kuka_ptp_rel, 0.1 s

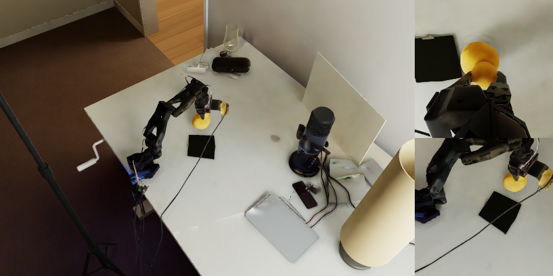R joints -13 34 -36 88 42, 262 59 71, 7 0 -100, 63 78 5, 32. Camera -221 -714 1097, 33 51 -79, 84 -54 1

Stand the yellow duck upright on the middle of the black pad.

PTP_REL {A1 1.32, A2 -3.66, A3 5.71, A4 -1.78, A5 9.53}
GRIP(0.0)
